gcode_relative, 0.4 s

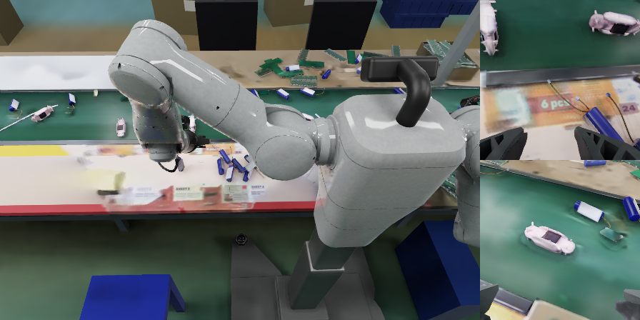R 365 -416 148, 77 28 -57, 36 -93 2, 79. L 295 426 115, 64 -25 -73, -17 -97 18, 31. Camera -407 294 886, 63 -1 -78, -1 -100 0

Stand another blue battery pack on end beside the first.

T2 G91 G1 X20.4 Y-37.6 Z-13.8 A1.6 B10.5 C7.5 S30.9
